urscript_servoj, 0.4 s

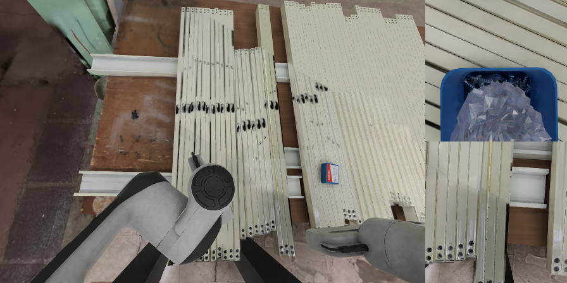R joints 1 -39 0 -159 1 119 44, 324 -302 306, -1 2 -100, 3 -100 -2, 78. L joints -17 10 -18 -131 4 140 75, 430 2 183, -1 -1 -100, -93 -37 1, 78. Camera 427 31 741, 27 -10 -96, -3 -100 9
servoj([0.0146, -0.6818, 0.0013, -2.7807, 0.0158, 2.0846, 0.7714]) # right
rq_move(0) # right
servoj([-0.3027, 0.1764, -0.3188, -2.2858, 0.0657, 2.4485, 1.3080]) # left
rq_move(1) # left

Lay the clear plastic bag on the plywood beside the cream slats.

servoj([-0.3191, 0.2096, -0.3125, -2.2836, 0.1091, 2.4785, 1.2494]) # left
